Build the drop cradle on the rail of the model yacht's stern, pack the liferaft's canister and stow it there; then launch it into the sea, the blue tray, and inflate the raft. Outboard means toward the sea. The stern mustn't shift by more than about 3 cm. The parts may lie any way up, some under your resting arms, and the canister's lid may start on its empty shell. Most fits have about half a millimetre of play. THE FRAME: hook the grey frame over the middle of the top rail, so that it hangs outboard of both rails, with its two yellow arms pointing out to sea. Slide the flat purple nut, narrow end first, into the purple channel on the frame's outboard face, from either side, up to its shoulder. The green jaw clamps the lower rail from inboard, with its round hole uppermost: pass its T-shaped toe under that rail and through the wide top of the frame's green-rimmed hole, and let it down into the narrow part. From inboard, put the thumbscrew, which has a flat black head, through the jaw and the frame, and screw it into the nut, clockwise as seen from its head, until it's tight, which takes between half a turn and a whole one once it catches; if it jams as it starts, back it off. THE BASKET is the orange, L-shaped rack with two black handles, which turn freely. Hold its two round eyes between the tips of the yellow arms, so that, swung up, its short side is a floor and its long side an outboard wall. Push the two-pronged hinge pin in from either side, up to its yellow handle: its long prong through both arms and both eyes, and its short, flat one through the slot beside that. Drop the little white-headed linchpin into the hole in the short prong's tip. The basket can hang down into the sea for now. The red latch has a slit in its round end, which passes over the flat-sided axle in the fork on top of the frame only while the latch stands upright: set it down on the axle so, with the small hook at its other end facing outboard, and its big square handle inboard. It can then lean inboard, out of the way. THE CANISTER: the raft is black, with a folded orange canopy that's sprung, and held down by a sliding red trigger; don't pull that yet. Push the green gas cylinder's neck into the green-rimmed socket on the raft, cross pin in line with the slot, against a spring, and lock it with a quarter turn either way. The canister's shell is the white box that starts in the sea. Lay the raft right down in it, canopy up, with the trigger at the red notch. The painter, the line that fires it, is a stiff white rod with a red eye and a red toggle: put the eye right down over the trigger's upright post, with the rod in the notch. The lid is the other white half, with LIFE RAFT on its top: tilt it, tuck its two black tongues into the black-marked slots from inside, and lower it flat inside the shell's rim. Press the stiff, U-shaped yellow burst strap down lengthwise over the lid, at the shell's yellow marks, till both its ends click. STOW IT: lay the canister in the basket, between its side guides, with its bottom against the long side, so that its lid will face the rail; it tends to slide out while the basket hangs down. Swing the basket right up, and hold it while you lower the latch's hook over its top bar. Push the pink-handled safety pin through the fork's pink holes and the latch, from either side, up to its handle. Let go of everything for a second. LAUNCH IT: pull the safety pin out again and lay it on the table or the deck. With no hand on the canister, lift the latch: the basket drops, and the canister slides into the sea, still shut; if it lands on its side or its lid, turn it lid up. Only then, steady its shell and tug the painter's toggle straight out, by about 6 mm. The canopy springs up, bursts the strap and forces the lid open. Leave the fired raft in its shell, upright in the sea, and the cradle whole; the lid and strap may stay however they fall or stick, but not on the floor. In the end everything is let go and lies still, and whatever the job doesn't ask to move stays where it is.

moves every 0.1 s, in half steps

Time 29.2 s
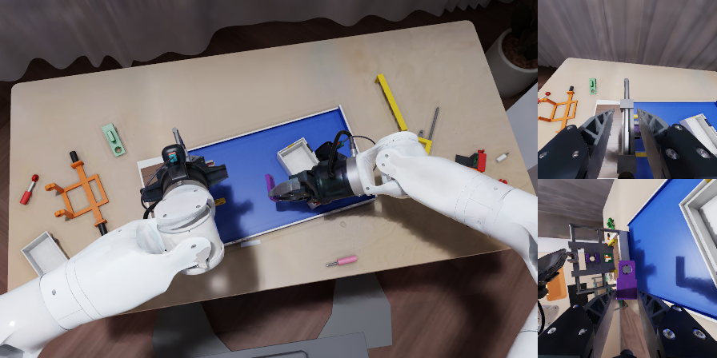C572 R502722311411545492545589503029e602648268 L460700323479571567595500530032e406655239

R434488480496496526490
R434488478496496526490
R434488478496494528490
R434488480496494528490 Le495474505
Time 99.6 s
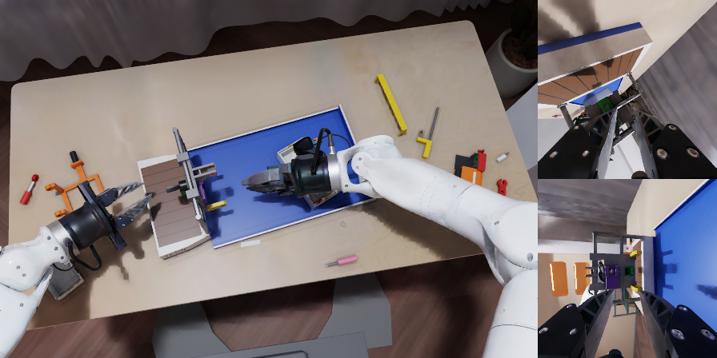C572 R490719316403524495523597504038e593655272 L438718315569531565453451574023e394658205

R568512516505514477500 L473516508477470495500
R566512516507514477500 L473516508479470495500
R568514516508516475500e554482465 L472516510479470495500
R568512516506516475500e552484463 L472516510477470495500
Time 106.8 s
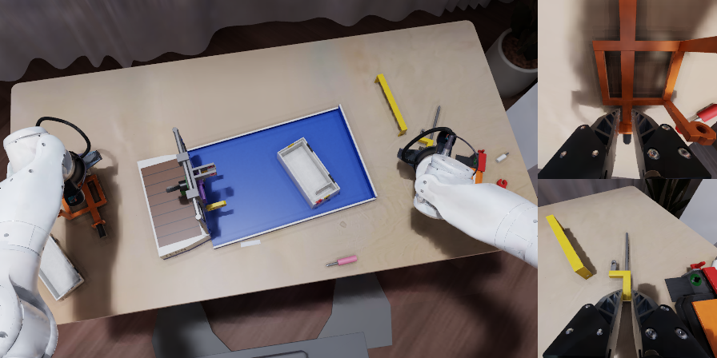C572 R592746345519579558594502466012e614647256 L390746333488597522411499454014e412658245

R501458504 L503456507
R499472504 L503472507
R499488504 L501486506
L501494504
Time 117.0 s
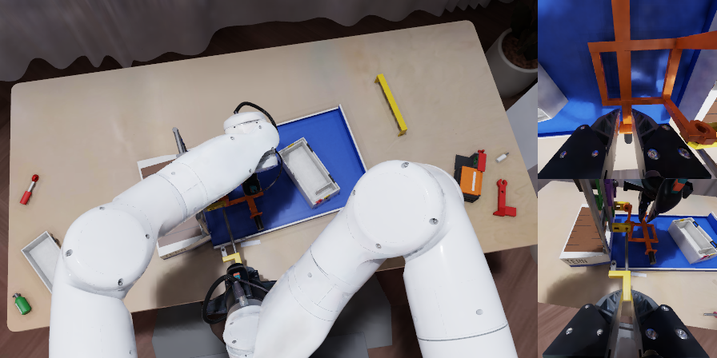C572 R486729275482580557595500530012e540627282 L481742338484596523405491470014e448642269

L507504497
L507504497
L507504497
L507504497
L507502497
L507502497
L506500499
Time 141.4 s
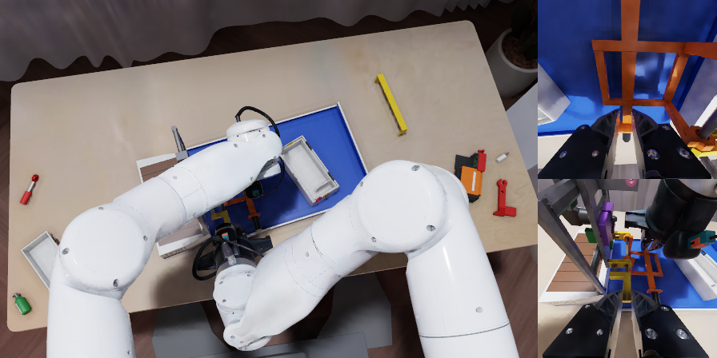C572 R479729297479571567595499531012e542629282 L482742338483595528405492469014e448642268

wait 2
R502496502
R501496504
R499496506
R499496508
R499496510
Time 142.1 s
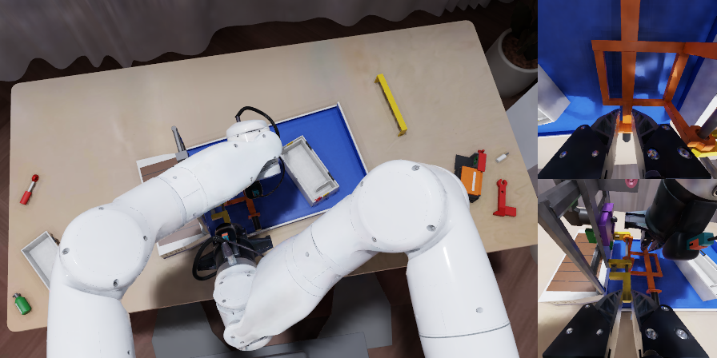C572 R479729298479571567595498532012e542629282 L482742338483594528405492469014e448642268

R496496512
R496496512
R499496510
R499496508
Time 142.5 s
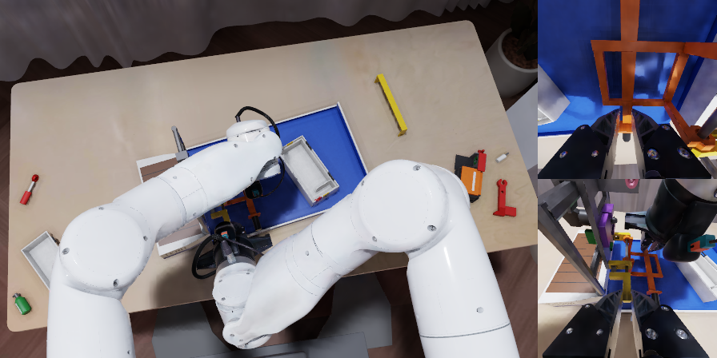C572 R479729298479571567595498532012e543629282 L482742338483594528405492469014e448642268

R499498508
R499498506
R499498506
R499498504
R499498504
R499498504
R499498504
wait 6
R499500504
R499502504
R499502504
R499502504
R499502506
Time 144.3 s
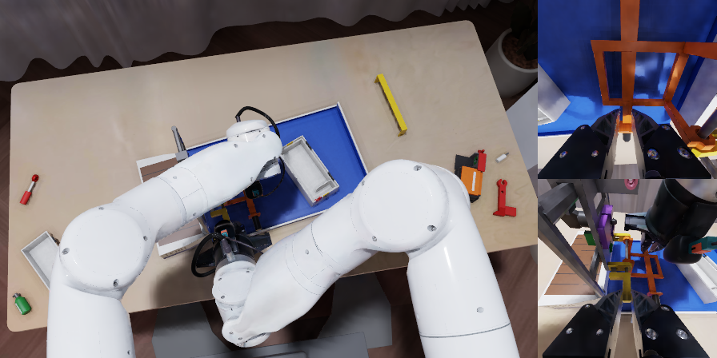C572 R479729299479571567595499531012e543629282 L482742338483594528405492469014e448642268

R499500508
R499500508
R499500508
R499500510
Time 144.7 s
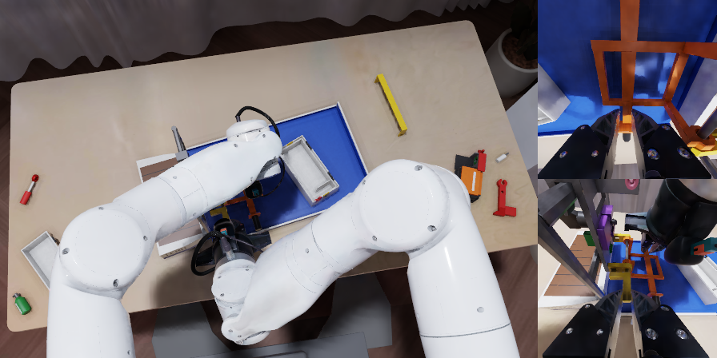C572 R479729300479571567595499531012e543629282 L482742338483594528405492469014e448642268

R499500510
R497500510
R497500510
R499498510
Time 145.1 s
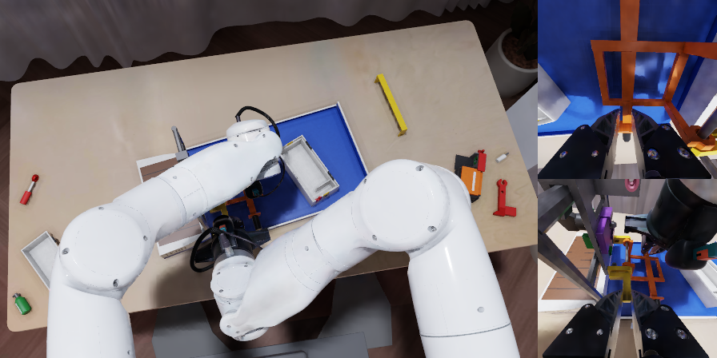C572 R478729301479571567595498531012e543629282 L482742339483594528405492469014e448642268

R499498508
R499500506
R499500506
R499498504
R499498504
R499500504
R499500504
R499498504
R499498504
R499500504
R499500504
R499498504
R499498504
R499500504
R499500504 L496506499498500512490
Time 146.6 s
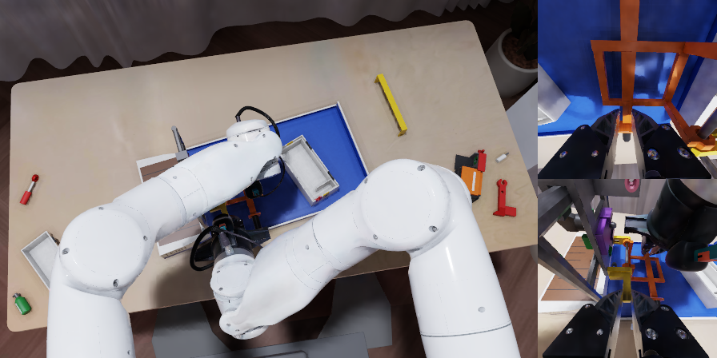C572 R478729302479571567595499531012e543629282 L482742338481594528406490469014e449642269

R499498504 L490510501497500520490
R499498504 L492510501497500518490
R499500504 L492510501495500518490
R499500504 L490510499495500520490
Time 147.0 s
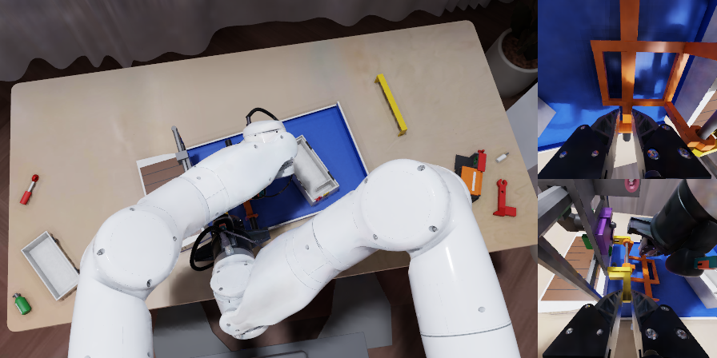C572 R478729302479571567595499531012e543629283 L480744338468592525408476469014e457645269

R499498504 L490510499495498520490
R499498504 L492508499496498516490
R499500504 L496504499497500506490
R499500504
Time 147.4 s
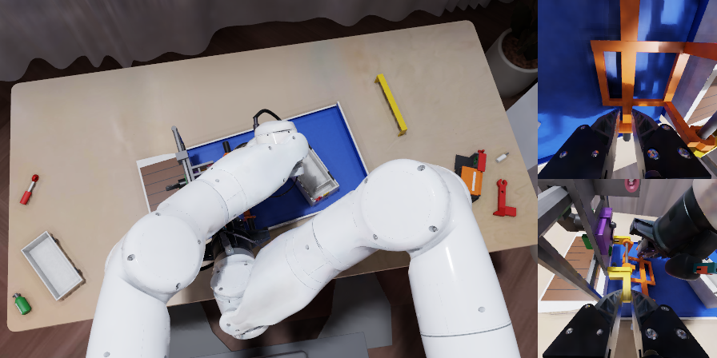C572 R478729302479571567595499531012e543629283 L478745338460589522410468470014e463648269

R499498504
R499498504
R499500504
R499500504
R499498504
R499498504
R499500504
R499500504
R499498504
R499498504
R499500504
R499500504500500500514 L502500502500500500514
R499498504500500500509 L502500502500500500509
R500500502500500500506 L500500500500500500506
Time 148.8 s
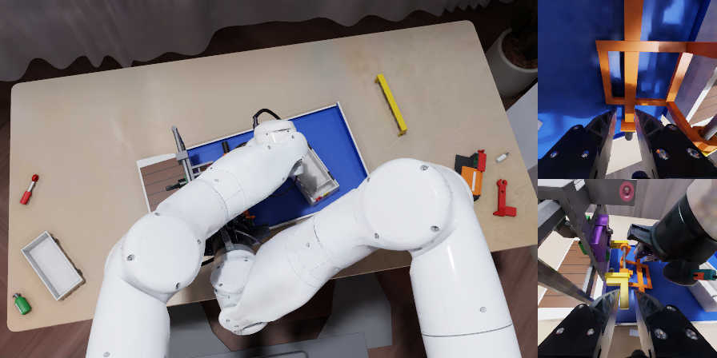C572 R478728304480570568595499530021e544629283 L479745338461589522410468470023e463648269

R497506490
R497506490
R499504492
R503500482 L504488499
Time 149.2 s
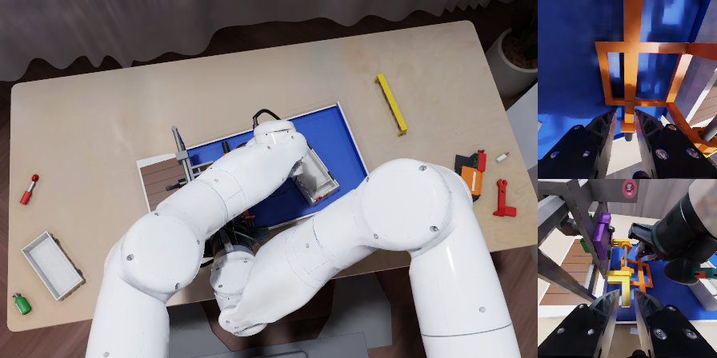C572 R478729303479571567595499531020e543629283 L479745338461590522410468470022e462648269

R505496477 L508480497
R507492479 L510478497
R504494488 L504486499
R501494490 L502488498
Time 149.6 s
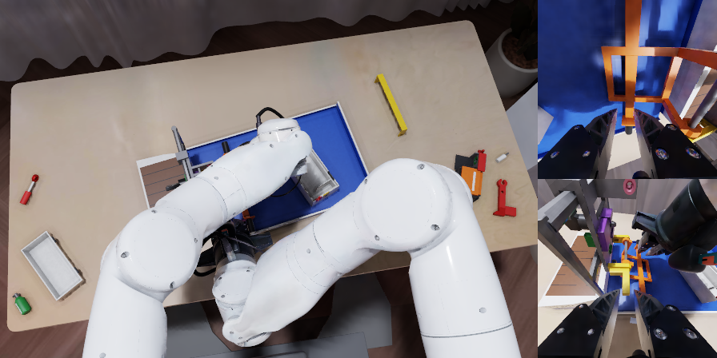C572 R479728299479571567595499531020e543628282 L480742337461589522410468470022e462646269

R501494490 L503486496
R502492488 L504484499
R504492488 L506486499
R504494486 L507486497
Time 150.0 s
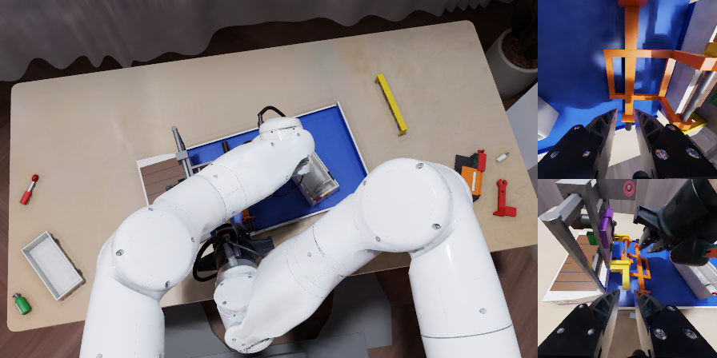C572 R480727296479571567595499531020e543627282 L481740336461589522410468470022e461644269

R501496492 L502490498
R498498498 L500494500
hold
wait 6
R517488507505496507500 L509480495
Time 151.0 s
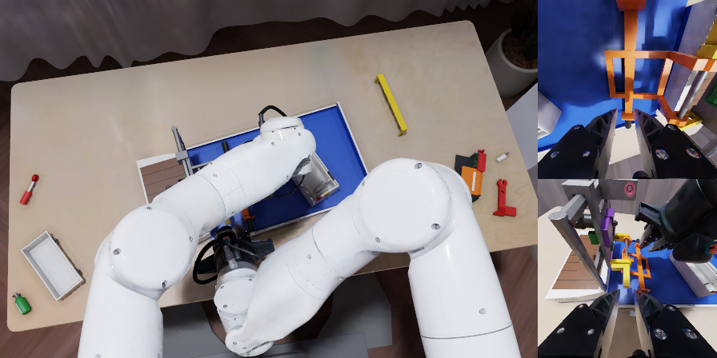C572 R480726296478570568595500532020e544627282 L482738336461589522410468470022e461642270

R533478511512492514500 L518458490
R553488512514490514500 L524440489502500500500
R555498512514486514500e561506509 L522434487
R553504512512488512500e567520510 L522438487502500500500
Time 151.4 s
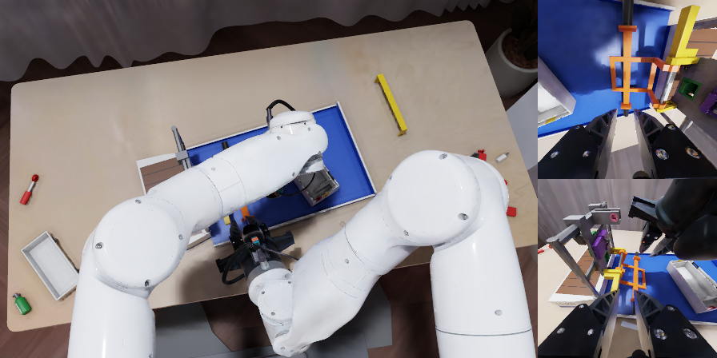C572 R487722299463559572591507541020e552625284 L485726333460589522411468469022e459635270

R555510508510492512500 L514436490504496501500e502444500
R551508507510490512500 L507432491506492503500e504438499
R551508509513490510500e563522501 L501424496509494505500
R535504507507494505500e565530499 L503454494506496503500
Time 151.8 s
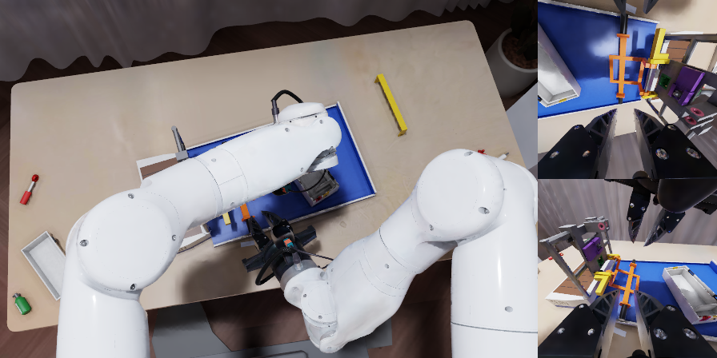C572 R495722302453548574587510549020e562628284 L487713331458587524413468463022e459624270

R544510506506496503500 L492458487508492503500
R543502508513488508500 L479448477512484504500e495434489
R551508509515488506500e574530489 L477440475514484504500e498422484
R560508517519486507500e600538480 L465446475517484509500
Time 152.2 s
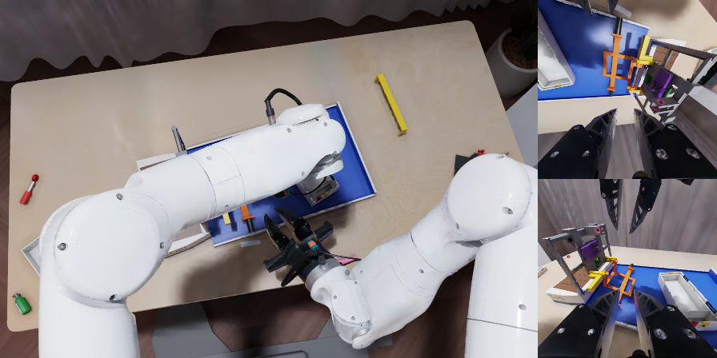C572 R502722303443537573581509558020e574632283 L483703327453584526418470451022e457613268

R576510521521486509500 L461460462515482508500
R582512522521484505500 L458468456513482506500
R578510521524482501500e595524459 L456470453515482506500e496438475
R578508521524482499500e602526450 L452474453515482508500e506432473
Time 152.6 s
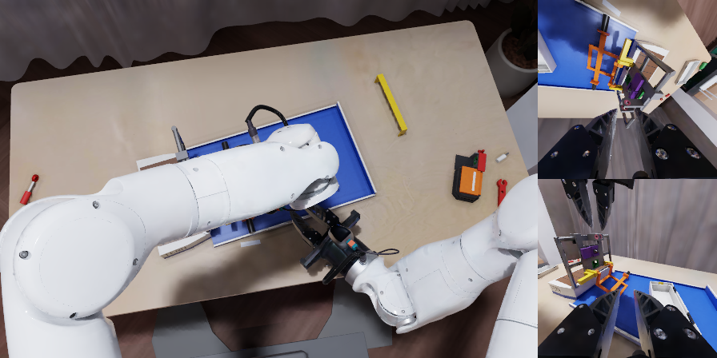C572 R513722306431523569572503570020e589636278 L476697318447581527427473438022e454605264

R583510526525486497500 L449470458517482510500
R577508523525484496500 L445476464515482506500
R576510521523482491500e566514451 L440478471513482506500
R578510521524482489500e573516440 L437484475515478508500e507460477
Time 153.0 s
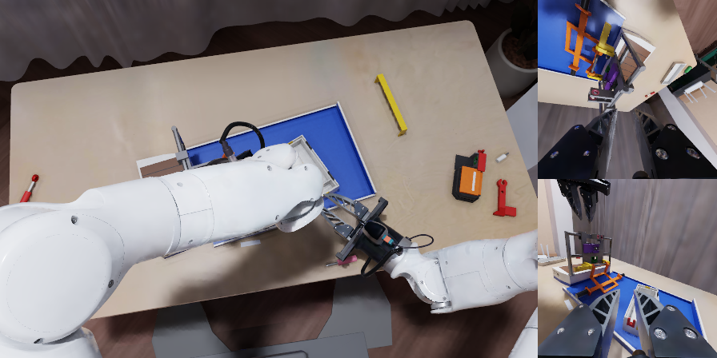C572 R529723311421512560559486580020e604640268 L463692310438574527440478423022e451596260

R579506526524484487500 L439488475517478509500e520460477
R577504525522484485508 L441508487517482509500
R575504525523482483508e554518435 L448534495511486506500
R577504525521484481505 L451550493507488505500
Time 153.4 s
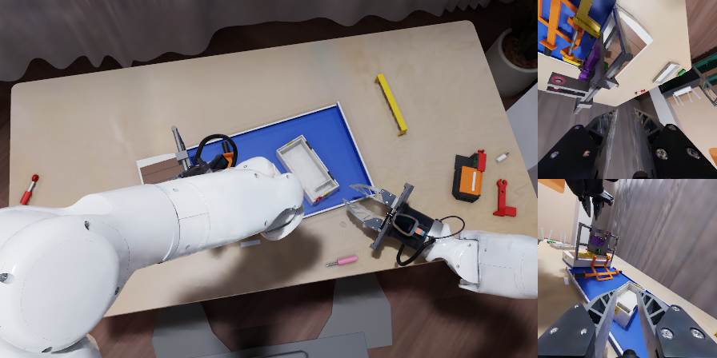C572 R543723315414512550544467583027e615643257 L452694308432568526451484414022e453594258

R579504526521488479500 L451552491506490503500e504522513
R574504523520486477500 L471534492e511508506
R575506523518486476500e527518453 L490510497
R574504523516486474500e520512460
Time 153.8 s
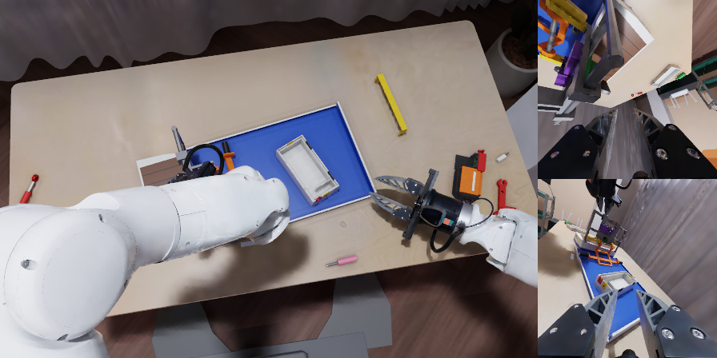C572 R556724319411520541526450582028e621645248 L448700306430567525454485412022e454596260

R577504523516488472500
R574504523515488468500
R574504523513488467500
R572504522511490465500 Le514494498
